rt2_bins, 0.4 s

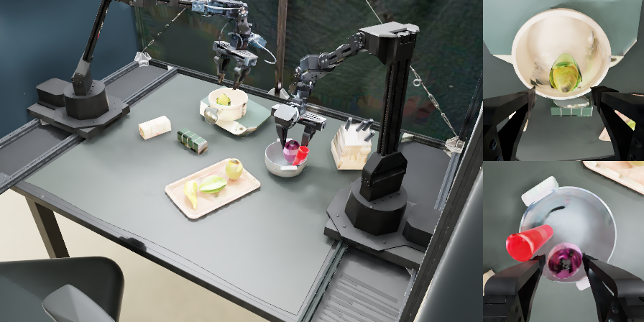R 129 -190 54, -26 0 -97, 0 100 0, 47. L 218 76 144, -26 8 -96, -26 -97 -1, 54. Camera -810 -574 803, 68 40 -62, 51 -86 0

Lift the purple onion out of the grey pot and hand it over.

0 130 130 130 131 127 127 255 129 128 128 128 128 128 0
